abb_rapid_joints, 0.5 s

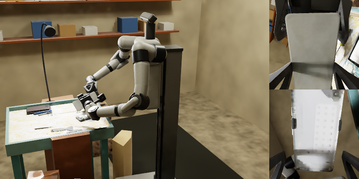R joints -1 61 -22 -95 115 72 -38, 363 -137 154, 15 99 5, -35 10 -93, 87. L joints -11 30 -45 -94 -51 -43 -6, 405 -108 138, 9 -99 -14, -38 10 -92, 64. Torso joints 652. Base. Camera 509 1543 812, -23 -91 -34, -97 24 0
T_ROB_R: MoveAbsJ [-1.0,61.4,-22.4,-95.1,115.5,72.5,-37.8], vmax, fine, tool0;
T_ROB_R: g_MoveTo 87.0;
T_ROB_L: MoveAbsJ [-11.0,29.8,-44.6,-93.7,-51.0,-43.5,-6.2], vmax, fine, tool0;
T_ROB_L: g_MoveTo 63.5;
Set_torso [651.7];
Set_base [0.0,0.0,0.0];

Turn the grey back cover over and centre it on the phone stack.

T_ROB_R: MoveAbsJ [-0.6,60.0,-15.2,-90.6,105.6,79.3,-45.5], vmax, fine, tool0;
T_ROB_R: g_MoveTo 88.3;
T_ROB_L: MoveAbsJ [-11.0,30.1,-44.6,-94.1,-50.9,-43.5,-6.2], vmax, fine, tool0;
T_ROB_L: g_MoveTo 54.4;
